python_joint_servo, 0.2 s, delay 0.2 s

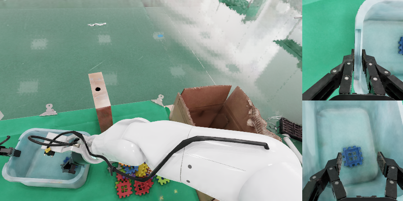R joints 87 -82 -89 58 -113 -36 72, 529 113 99, 36 49 -79, 91 -37 18, 64. L joints -94 63 65 -32 103 64 -75, 566 282 108, 28 -14 -95, -26 -96 7, 13. Camera 222 -55 745, 60 -22 -77, -23 -97 10
right.servo_j([1.518, -1.427, -1.559, 1.007, -1.980, -0.626, 1.256])
right.gripper.move(0.064)
left.servo_j([-1.632, 1.095, 1.134, -0.563, 1.791, 1.116, -1.304])
left.gripper.move(0.013)

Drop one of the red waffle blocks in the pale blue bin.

right.servo_j([1.534, -1.407, -1.565, 1.087, -2.043, -0.671, 1.387])
right.gripper.move(0.065)
left.gripper.move(0.003)
